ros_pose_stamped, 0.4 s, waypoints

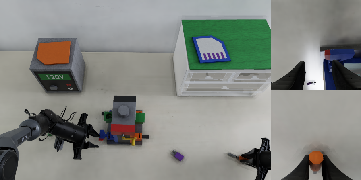R 200 -413 17, 20 45 -87, -91 41 1, 15. L 250 158 64, 0 -57 -82, 100 -2 1, 36. Camera 4 4 865, 51 0 -86, 1 -100 0
right_pose: {position: {x: 0.1998, y: -0.4134, z: 0.0174}, orientation: {x: -0.524, y: 0.813, z: 0.143, w: 0.212}}
right_gripper: {position: 0.0153}
left_pose: {position: {x: 0.2505, y: 0.1576, z: 0.0640}, orientation: {x: 0.682, y: 0.668, z: -0.209, w: 0.211}}
left_gripper: {position: 0.0358}

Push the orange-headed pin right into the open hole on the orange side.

right_pose: {position: {x: 0.2258, y: -0.3800, z: 0.0583}, orientation: {x: -0.545, y: 0.796, z: 0.157, w: 0.211}}
right_gripper: {position: 0.0000}
left_pose: {position: {x: 0.2503, y: 0.1577, z: 0.0637}, orientation: {x: 0.682, y: 0.669, z: -0.210, w: 0.210}}
left_gripper: {position: 0.0360}
